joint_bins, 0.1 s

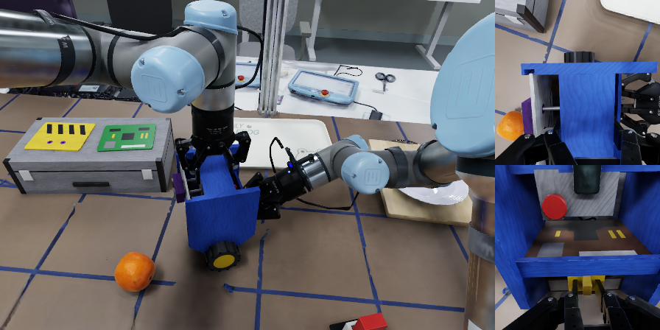R joints 97 -55 106 -114 -27 -120, 472 62 71, -32 86 -40, 94 35 -1, 26. L joints -106 -96 -106 -68 91 -34, 453 110 189, -1 1 -100, 33 -94 -1, 61. Camera -30 24 642, 76 3 -65, 7 -100 4

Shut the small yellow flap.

121 128 125 143 125 115 76 128 128 128 128 128 128 61
